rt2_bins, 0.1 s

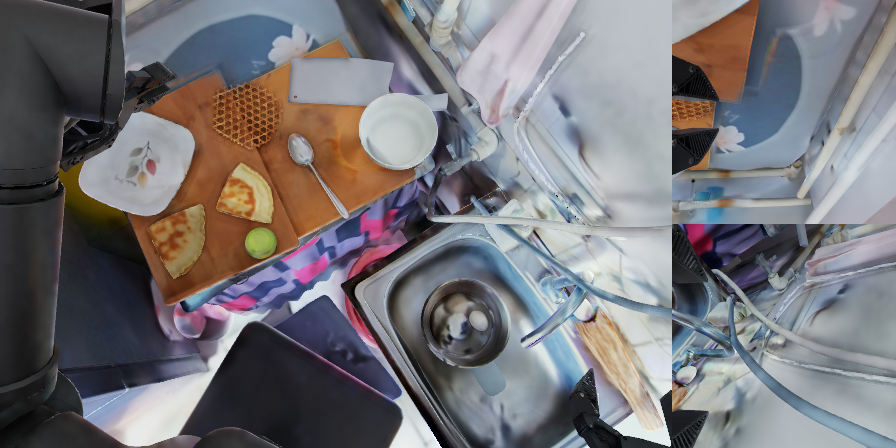R 374 -342 199, 78 21 -59, 27 -96 1, 103. L 420 484 152, 72 4 -69, 67 -28 69, 25. Camera 215 28 966, 17 10 -98, 52 -86 0

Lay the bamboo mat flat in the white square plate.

0 128 128 128 128 128 128 0 127 119 126 122 131 131 195
